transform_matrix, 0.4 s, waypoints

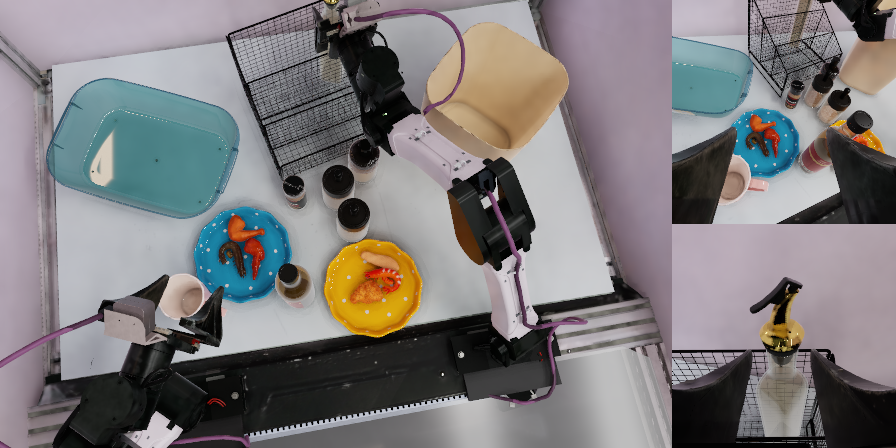R 623 -75 266, 96 21 18, 21 -98 0, 55. L 168 214 292, 90 -41 -12, -39 -91 17, 86. Camera 25 17 1046, 26 -4 -97, -17 -99 -1
right matrix: -0.179 0.214 0.960 0.623 -0.037 -0.977 0.211 -0.075 0.983 0.002 0.183 0.266; gripper: 0.055
left matrix: 0.183 -0.386 0.904 0.168 0.109 -0.906 -0.409 0.214 0.977 0.174 -0.124 0.292; gripper: 0.086

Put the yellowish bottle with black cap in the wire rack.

right matrix: -0.075 0.265 0.961 0.582 0.019 -0.964 0.267 -0.077 0.997 0.038 0.067 0.255; gripper: 0.056
left matrix: 0.024 -0.733 0.680 0.147 0.080 -0.677 -0.732 0.160 0.996 0.072 0.043 0.286; gripper: 0.060
